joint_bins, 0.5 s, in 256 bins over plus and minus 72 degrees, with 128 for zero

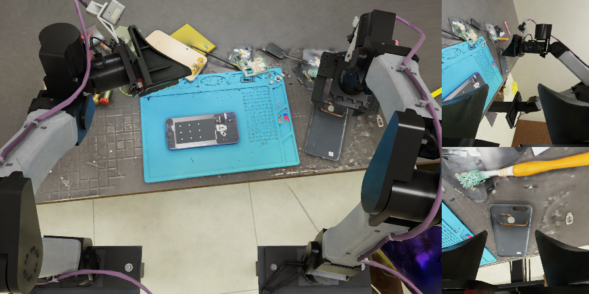R joints -10 104 68 -39 1 4, 341 -290 42, 25 -5 -97, -25 -97 -1, 86. L joints -3 87 42 26 60 -52, 333 49 194, 42 -89 -17, -26 -30 92, 86. Camera -1 0 852, 29 -4 -96, 0 -100 5

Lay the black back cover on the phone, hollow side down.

128 128 128 128 128 127 255 128 148 115 189 136 85 255
